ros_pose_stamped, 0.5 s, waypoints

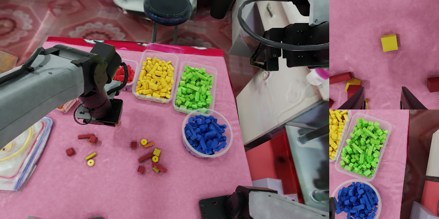R 280 -277 313, 48 -1 -88, -1 -100 0, 98. L 277 108 80, 1 0 -100, -25 -97 0, 35. Camera 66 12 560, 43 -15 -89, -14 -99 9
right_pose: {position: {x: 0.2799, y: -0.2770, z: 0.3131}, orientation: {x: 0.969, y: -0.007, z: 0.249, w: 0.002}}
right_gripper: {position: 0.0982}
left_pose: {position: {x: 0.2773, y: 0.1083, z: 0.0804}, orientation: {x: -0.992, y: 0.125, z: -0.005, w: 0.001}}
left_gripper: {position: 0.0347}

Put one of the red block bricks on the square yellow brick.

right_pose: {position: {x: 0.2800, y: -0.2770, z: 0.3132}, orientation: {x: 0.968, y: -0.007, z: 0.249, w: 0.002}}
left_pose: {position: {x: 0.2467, y: 0.1521, z: 0.0804}, orientation: {x: -0.987, y: 0.162, z: -0.009, w: 0.001}}
left_gripper: {position: 0.0351}
